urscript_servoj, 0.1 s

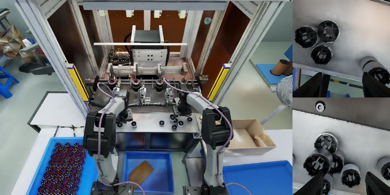R joints 13 123 96 -55 -1 -2, 431 -131 73, 14 4 -99, 26 -97 -1, 48. L joints -3 106 73 -49 -3 -20, 367 216 80, 15 4 -99, 29 -96 0, 48. Camera -103 60 876, 64 3 -77, 5 -100 0
servoj([0.2241, 2.1398, 1.6677, -0.9532, -0.0164, -0.0416]) # right
rq_move(117) # right
servoj([-0.0593, 1.8581, 1.2804, -0.8484, -0.0530, -0.3564]) # left
rq_move(118) # left

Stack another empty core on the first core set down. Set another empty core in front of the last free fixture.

servoj([0.2607, 2.1344, 1.6980, -0.9823, 0.0171, 0.1173]) # right
rq_move(114) # right
servoj([-0.0225, 1.8715, 1.2587, -0.8068, -0.0684, -0.4021]) # left
rq_move(115) # left
